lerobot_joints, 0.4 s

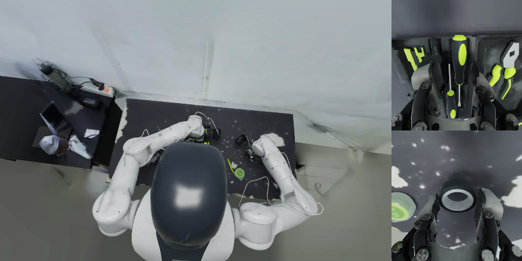R joints -58 -31 47 -94 -36 -19 75, 364 -352 47, 4 4 -100, 71 -70 0, 56. L joints 23 -86 -9 -61 39 -35 -61, 422 -53 69, 0 -24 -97, -100 3 -1, 39. Camera 67 -24 1252, 33 2 -94, 8 -100 1
{"right_j1.pos": -58.3, "right_j2.pos": -31.2, "right_j3.pos": 47.5, "right_j4.pos": -93.9, "right_j5.pos": -36.2, "right_j6.pos": -18.6, "right_j7.pos": 75.0, "right_grip.pos": 46, "left_j1.pos": 23.3, "left_j2.pos": -85.9, "left_j3.pos": -8.8, "left_j4.pos": -61.0, "left_j5.pos": 39.3, "left_j6.pos": -34.9, "left_j7.pos": -61.4, "left_grip.pos": 32}

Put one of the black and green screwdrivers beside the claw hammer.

{"right_j1.pos": -58.3, "right_j2.pos": -31.6, "right_j3.pos": 47.1, "right_j4.pos": -93.5, "right_j5.pos": -36.7, "right_j6.pos": -18.3, "right_j7.pos": 74.9, "right_grip.pos": 12, "left_j1.pos": 23.5, "left_j2.pos": -86.3, "left_j3.pos": -8.6, "left_j4.pos": -60.4, "left_j5.pos": 39.4, "left_j6.pos": -35.2, "left_j7.pos": -61.1, "left_grip.pos": 31}
